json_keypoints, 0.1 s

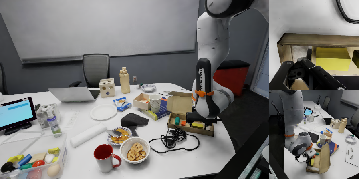R 368 -61 29, 7 -15 -99, 82 57 -3, 74. Camera 12 591 615, 77 -49 -42, -56 -82 -8
{"arm": {"points": [359.8, -43.4, 146.9, 329.5, -87.9, 29.9, 406.7, -34.9, 27.3]}}

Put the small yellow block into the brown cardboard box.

{"arm": {"points": [358.5, -43.1, 152.7, 328.0, -87.5, 35.7, 405.1, -34.5, 32.9]}}
